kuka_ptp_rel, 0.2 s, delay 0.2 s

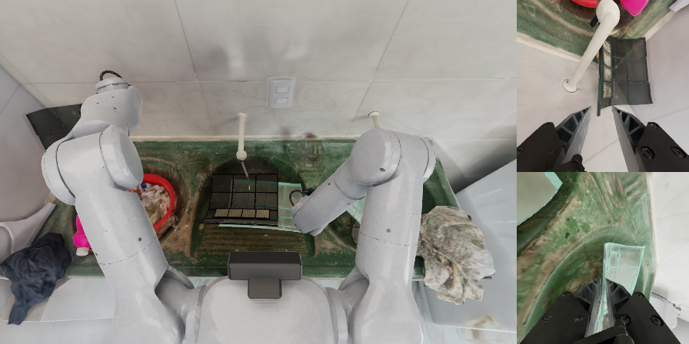R joints -149 82 107 -126 139 8 -65, 383 -250 38, 55 -51 -66, 44 -50 75, 5. L joints 134 76 -74 -69 -1 -21 -27, 574 545 283, 41 66 -63, -62 70 34, 31. Camera 4 2 889, 49 3 -87, 1 -100 -2

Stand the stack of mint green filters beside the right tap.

R: PTP_REL {A1 2.28, A2 1.35, A3 2.92, A4 -0.11, A5 3.36, A6 2.24, A7 -1.30}
R: GRIP(0.0)
L: GRIP(31.7)
